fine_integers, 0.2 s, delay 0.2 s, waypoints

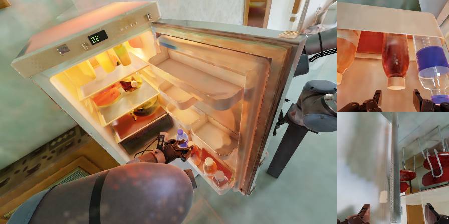R 97 -43 240, -41 76 -50, -88 -47 0, 88. L 356 127 154, -5 -86 -50, 100 -6 0, 54. Camera 12 381 808, 62 -39 -68, -69 -67 -25
9655,-4273,24035,-20137,12088,11647,8754,35610,12746,15357,16410,15420,-9470,5396

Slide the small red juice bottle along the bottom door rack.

9601,-4342,24035,-20152,12104,11642,8736,35441,10910,13157,16459,15385,-9508,5427
